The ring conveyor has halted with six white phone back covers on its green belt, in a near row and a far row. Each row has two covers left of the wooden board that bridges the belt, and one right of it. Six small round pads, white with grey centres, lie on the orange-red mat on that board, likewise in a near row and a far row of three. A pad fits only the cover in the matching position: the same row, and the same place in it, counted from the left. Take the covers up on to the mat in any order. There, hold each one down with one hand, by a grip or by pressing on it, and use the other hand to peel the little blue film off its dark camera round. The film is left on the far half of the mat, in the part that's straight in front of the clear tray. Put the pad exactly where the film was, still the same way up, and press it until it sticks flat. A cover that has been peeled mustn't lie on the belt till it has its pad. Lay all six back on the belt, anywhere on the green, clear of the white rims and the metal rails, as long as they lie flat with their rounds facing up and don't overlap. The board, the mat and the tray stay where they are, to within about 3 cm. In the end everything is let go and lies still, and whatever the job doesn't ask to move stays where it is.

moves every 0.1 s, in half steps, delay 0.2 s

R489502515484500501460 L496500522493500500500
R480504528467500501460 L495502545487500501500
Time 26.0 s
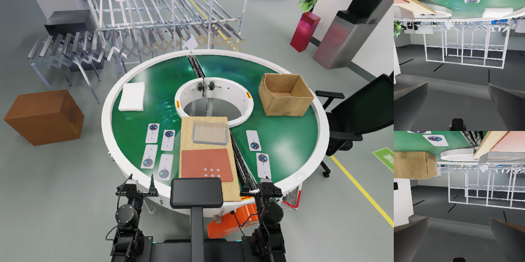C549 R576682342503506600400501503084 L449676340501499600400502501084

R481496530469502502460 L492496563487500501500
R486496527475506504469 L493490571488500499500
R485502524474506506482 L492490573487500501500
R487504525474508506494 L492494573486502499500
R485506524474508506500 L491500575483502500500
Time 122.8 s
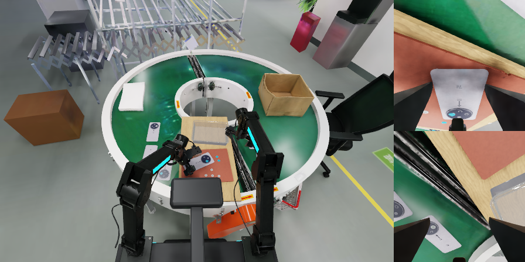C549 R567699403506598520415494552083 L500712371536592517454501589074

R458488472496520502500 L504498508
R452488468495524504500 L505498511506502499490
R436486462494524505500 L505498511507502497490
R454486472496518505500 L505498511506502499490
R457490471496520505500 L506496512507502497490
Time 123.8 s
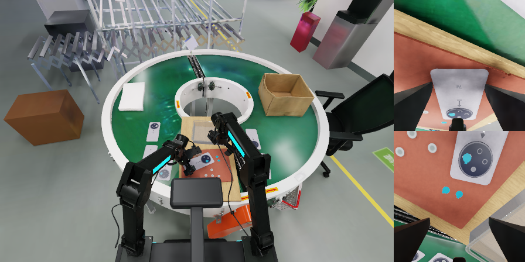C549 R539697387505600508437497577083 L500712371536592518454501589074

R440510464494522505500 L506496512507502497490
R452508471494518505500 L505498511
R472518480495516504500 L505496511
R483526486496514502500 L506496512507502497490
R483526490498512503500 L506496512506502499490
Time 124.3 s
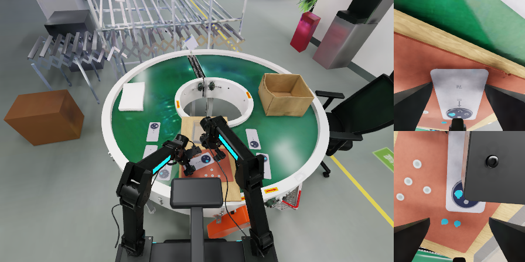C549 R527699381502600504449498586083 L500712371536592518454501589074

R481518492499508504500 L506496512506502499490
R485514494498506503500 L504498508
R489510495498506503500 L504498508
R489510495499506502500 L506498509
R489510495499506502500 L505498511
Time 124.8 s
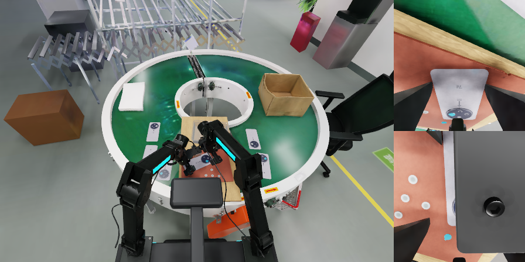C549 R525705379501600501456500590083 L500712371536592517454501589074

R490512493 L503498510
R492512494499504502500 L504498508
R495506496 L504498508
R497500498 L505498511
L505498511506502499490
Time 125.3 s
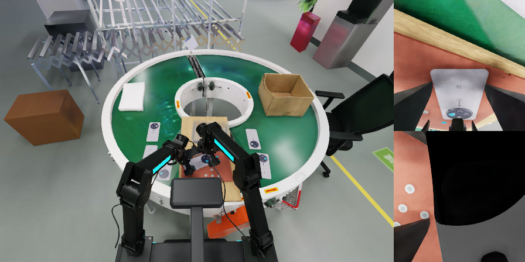C549 R523708378500600500459500591083 L500712371536592517454501589073

L504498508
L504498508
L505498511
L505498511
L504498508
R500498500500500500460 L504498508
R500498500500500500460 L505498511506502499490
R500498500500500500460 L505498511507502497490
R500498500500500500470 L504498508
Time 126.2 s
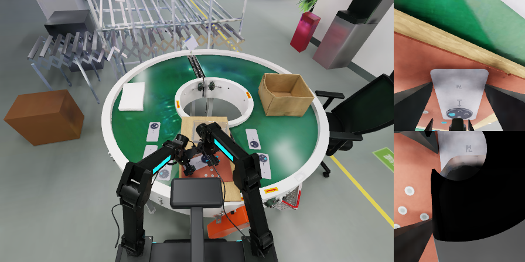C549 R522708378500600500459500591060 L500712371536592517454501589074

R500498500500500500483 L506496512507502497490
R500498500500500500494 L506496512
R500504503 L505496511
R500510503 L504498508
R501516506 L506498509
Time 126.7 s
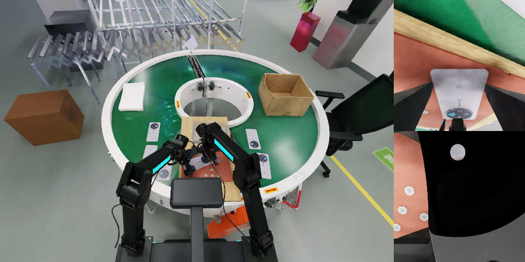C549 R522708378500600500459500591021 L500712371536591518454501589074

R502514504 L505496511
R502518501 L505496511
R503518500 L506498509
R502516501 L504498508
R502510501 L505498511
R502508501 L505496511
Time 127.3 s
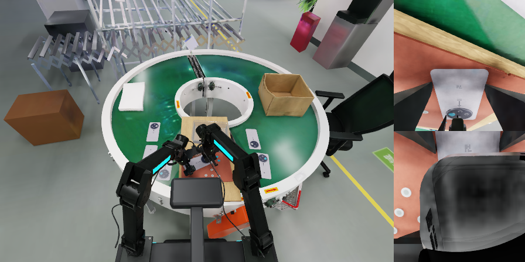C549 R522710378500600500459500591021 L500712371536591518454501589074

R503508500 L505496511
R503508500 L505498511
R502508501 L506498509
R502506501 L506498509
L505498511
L505496511
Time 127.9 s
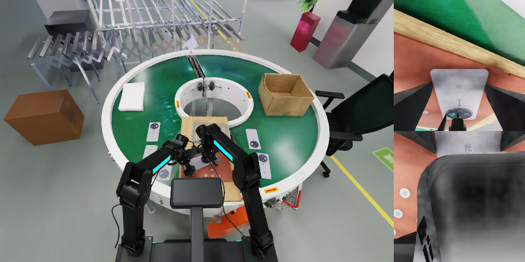C549 R522711378500600500459500591021 L500712371536591518454501589074

L505498511
R500502500500500500479 L504498508
R500502500500500500479 L504498508
R500502500500500500489 L505496511
R500502500500500500489 L505496511
R505486504500502500489 L506498509
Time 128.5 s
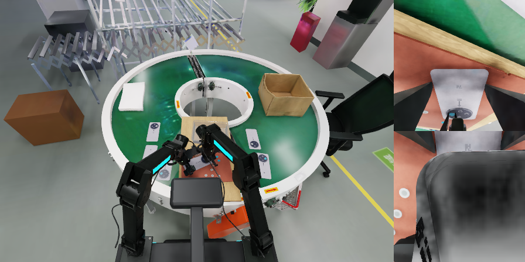C549 R522711378500600500459500591011 L500712371536591518454501589074

R510470510 L506498509
R531470529500508500490 L506496509
R546480543500512500490 L504498508
R552490540498514499490 L504498508
R532492523498508499490 L504496508
R523496519498506499490 L504498508
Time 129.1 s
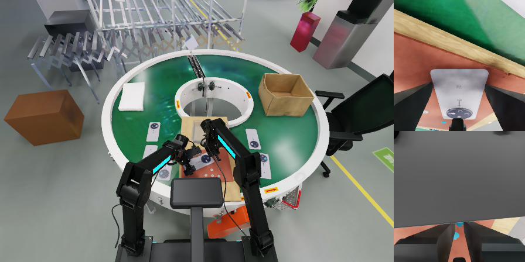C549 R528707386499600501465499594011 L500712371536591518454501589074

R520502520498506499490 L504498508
R524506518498506499490 L504496508
R522504514 L504496508
R513500512500504500490 L504498508
R506504505 L504498508
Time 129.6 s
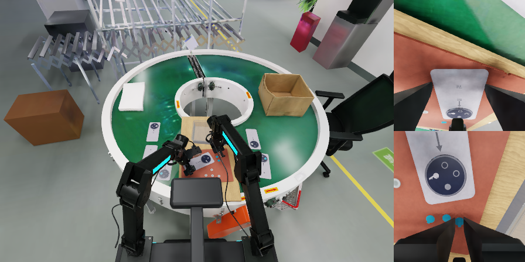C549 R535708391499600501471499596011 L500712371536591518454501589074

R503508500 L504496508
R500512500 L505496511
R499510502 L505496511
R499508502 L504498508
L503498507
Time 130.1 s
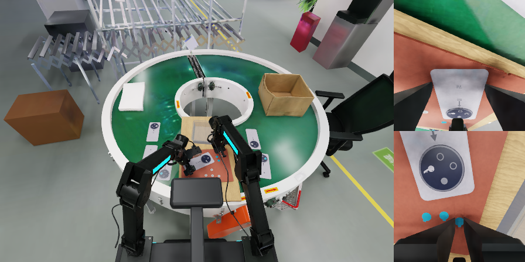C549 R536711392500600500472500596011 L500712371536591518454501589074

R499496502 L504498508
R500496500 L504498508
R500494500 L504498508
R498494499 L504498508
R498494499 L504498508
R500496500 L504498508
R500496500 L504498508
R500496500 L504498508
R500496500 L504498508
L504498508
L504496508
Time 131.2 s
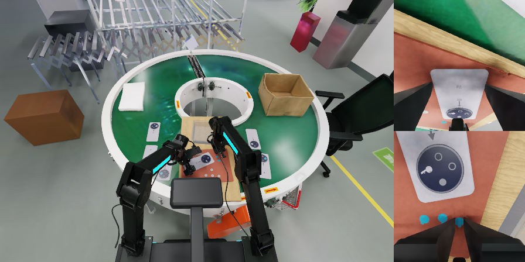C549 R536712393500600500472500596011 L500712371536591518454501589074

L504496508
R500500500500500500514 L504496508
R500500500500500500513 L504496508
R497484493500500500509 L504498508
R496468485 L504498508
R488468459 L504496508
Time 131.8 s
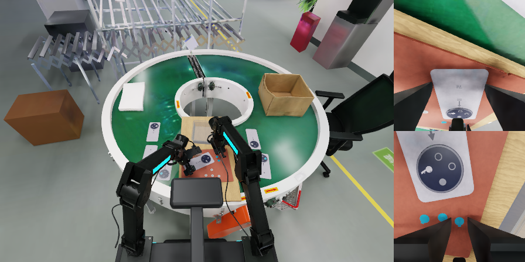C549 R536711392500600500472500596022 L500712371536591518454501589074

R479478436 L504496508
R480490449 L504496508
R482496457 L506496509
R482500450 L506496509
R483502448 L504498508
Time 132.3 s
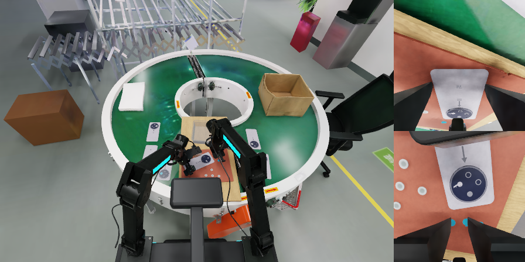C549 R533705381500600500472500596023 L500712371536591518454501589074

R481504454 L504498508
R487508463 L504496508
R489508467 L504496508
R493504483 L504498508
R495508487 L504498508
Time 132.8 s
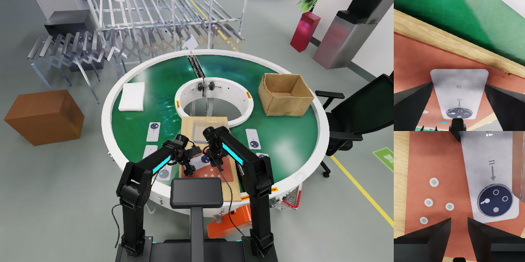C549 R530706370500600500472500596023 L500712371536591518454501589074

R496514485 L504496508
R497510490 L504496508
R498510499 L504498508
R500514500 L504498508
R500514500 L504498508
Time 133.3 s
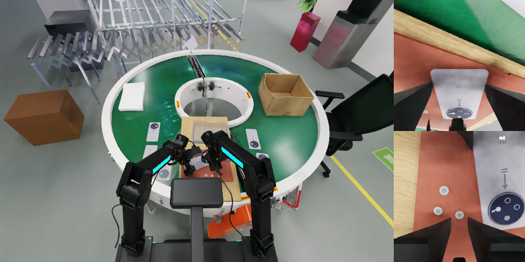C549 R529708366499600500472500596023 L500712371536591518454501589074

R502514501 L504498508
R502516501 L504496508
R500512500 L504496508
R502512501 L504498508
R502516501 L504498508
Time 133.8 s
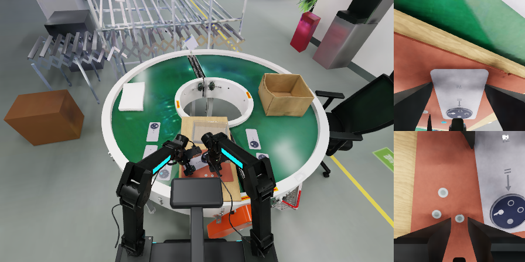C549 R529710366499600501472499596023 L500712371536591518454501589074

R500514500 L504496508
R500510500 L504496508
R503506500 L504498508
R501506498 L504498508
R501506498 L504498508
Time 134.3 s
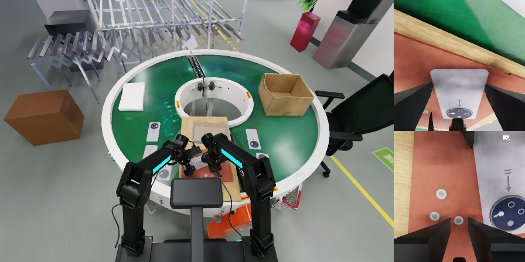C549 R528711366499600501472499596023 L500712371536591518454501589074

R503506500 L504498508
R503504500 L504496508
L504496508
L504498508
R502502501498500499477 L504498508
R502502501498500499477 L504496508
R501502498498500499489 L504498508
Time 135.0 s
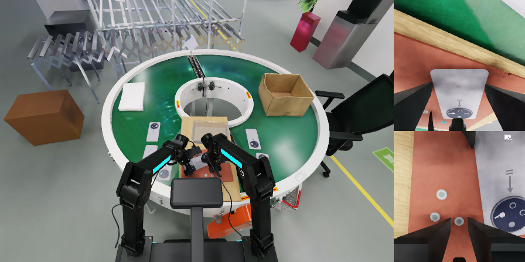C549 R528712366499600501472499596017 L500712371536591518454501589074

R501502498498500499489 L503498507
R501488498498500499489 L503498507
R501476498 L504496508
R492468519 L504496508
R483468534 L503498507
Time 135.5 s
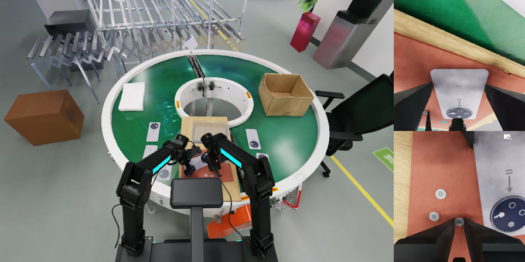C549 R529711366500600500472500596012 L500712371537591518454501589074

R483474534 L503498507
R487486525 L503498507
R489496522 L503498507
R492500519 L504496508
R492498514 L504496508
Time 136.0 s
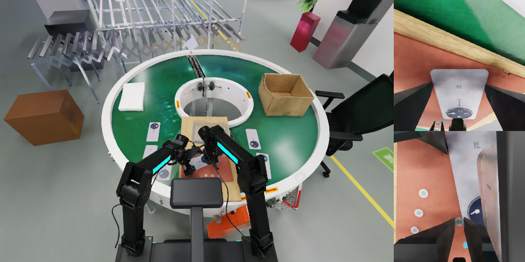C549 R525707373500600500472500596012 L500712371537591518454501589074

R492496514 L503498507
R492496514 L503498507
R493498513 L503498507
R493498513 L503498507
R496496509 L504498508
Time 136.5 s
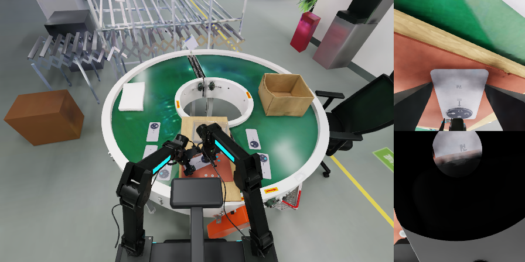C549 R523708377500600500472500596012 L500712371537591518454501589074

R498494503 L503498507
R500494500 L503498507
R499494502 L504498508
R499494502 L504496508
R500496500 L503498507
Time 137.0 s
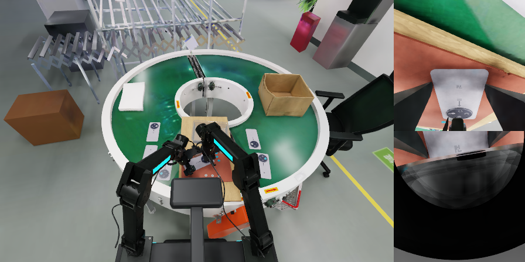C549 R522709378501600500472500596012 L500712371537591518454501589074

L503498507
L503498507
L503498507
R500504500 L504498508
R500510503 L504496508
R499512504 L503498507
R499510504 L503498507
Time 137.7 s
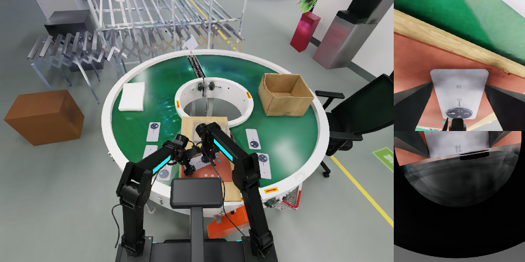C549 R523709378501600499472501596012 L500712371537591518454501589074

R499512502 L503498507
R498514503 L503498507
R498510503 L504498508
R499506502 L504496508
R499506502 L503498507
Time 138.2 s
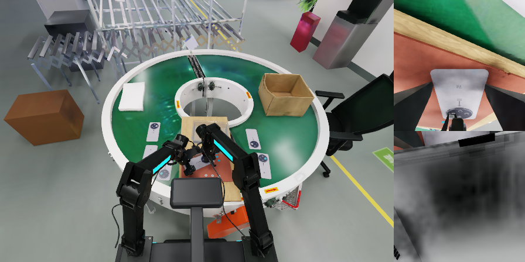C549 R523711379501600500472500596012 L500712371537591518454501589074

R499506502 L503498507
R497504500 L503498507
R497504500 L503498507
L504496508
L504496508
L503498507
R500502500500500503514 L503498507
R500502500500500503507 L503498507
R496488502 L503498507
R495472506 L503498507
R498476503 L503498507
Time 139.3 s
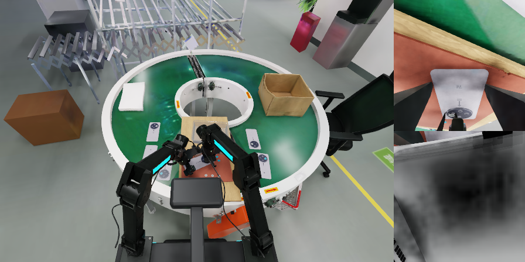C549 R523711378500600499472501596019 L500712371537591518454501589074

R502484497 L503498507
R502492494 L503498507
R501492496 L503498507
R500492497 L504496508
R500492497 L504496508
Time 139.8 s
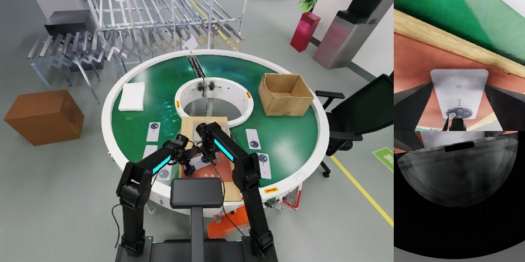C549 R522709379499600500472500596019 L500712371537591518454501589074

R501492498 L503498507
R501494498 L503498507
R500496500 L503498507
R500496500 L503498507
L503498507
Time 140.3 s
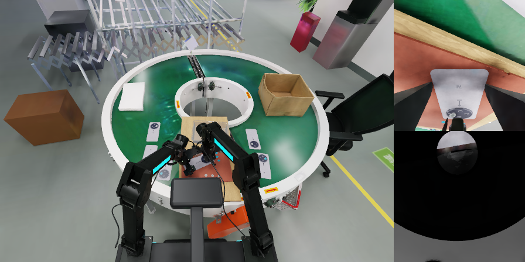C549 R522708379500600500472500596019 L500712371537591518454501589074

L503498507
L503498507
L503498507
L503498507
L503498507
L503498507
L503498507
L503498507
L503498507
R500500500500500500513 L504498508
R500500500500500500513 L504496508
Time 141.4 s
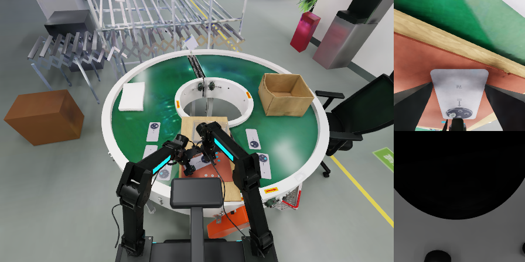C549 R522708379499600500472500596019 L500712371537591518454501589074

R500500500500500500507 L503498507
L503498507
L503498507
L503498507
L504496508
L504496508
L503498507
L503498507
L503498507
L503498507
R502494501500500500475 L503498507
R503486502500500500475 L503498507
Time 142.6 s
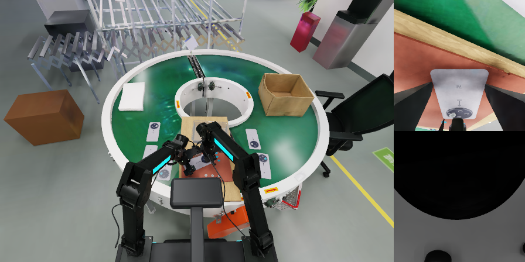C549 R522708379499600500472500596031 L500712371537591518454501589074

R514488508500500500488 L503498507
R520494510 L504496508
R522498511 L504496508
R514498508 L503498507
R511498508 L503498507
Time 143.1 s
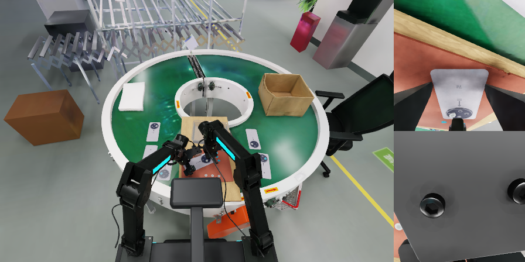C549 R525706380499600500472500596003 L500712371537591518454501589074

R510498507 L503498507
R511500508 L503498507
R514502508 L503498507
R513504507 L503498507
R506504505 L503498507
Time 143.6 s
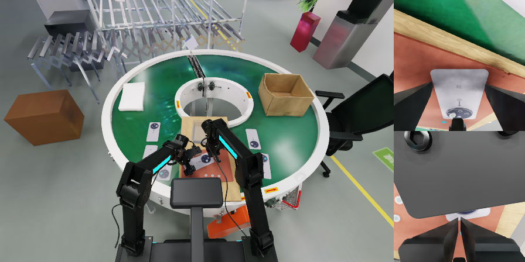C549 R528705382499600500472500596003 L500712371537591518454501589074

R502504501 L504498508
R500504500 L504498508
R500506500 L503498507
R500506500 L503498507
R497504500 L503498507
R497504500 L503498507
L503498507
L504498508
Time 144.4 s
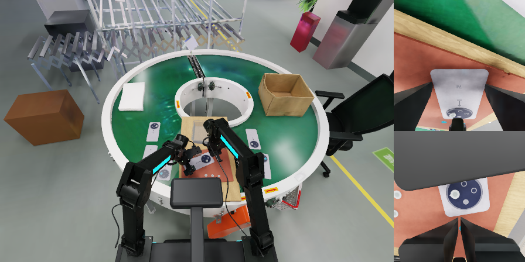C549 R530706383499600500472500596003 L500712371537591518454501589074

L504496508
R484502491 L503498507
R472502485 L503498507
R473502486 L503498507
R481506492 L503498507
R487512493 L503498507
